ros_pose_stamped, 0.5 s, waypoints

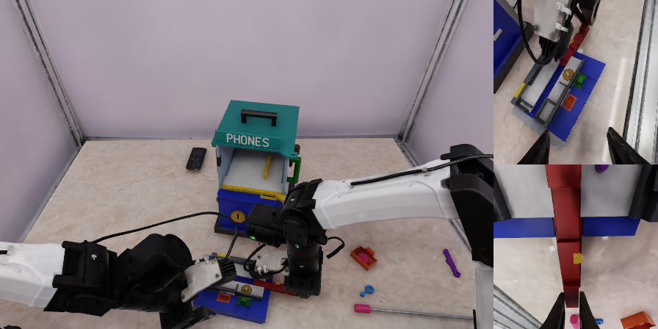R 158 -110 37, -3 -13 -99, 97 -25 0, 14. L 118 88 90, 29 -56 -78, -95 -29 -15, 60. Camera -174 19 664, 76 -2 -65, -2 -100 0
right_pose: {position: {x: 0.1581, y: -0.1100, z: 0.0371}, orientation: {x: 0.787, y: 0.613, z: -0.052, w: 0.041}}
right_gripper: {position: 0.0137}
left_pose: {position: {x: 0.1175, y: 0.0881, z: 0.0898}, orientation: {x: 0.743, y: -0.580, z: 0.305, w: 0.139}}
left_gripper: {position: 0.0595}

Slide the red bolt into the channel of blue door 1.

right_pose: {position: {x: 0.1643, y: -0.0898, z: 0.0369}, orientation: {x: 0.790, y: 0.609, z: -0.052, w: 0.040}}
right_gripper: {position: 0.0124}
left_pose: {position: {x: 0.1176, y: 0.0880, z: 0.0899}, orientation: {x: 0.743, y: -0.579, z: 0.305, w: 0.139}}
left_gripper: {position: 0.0600}
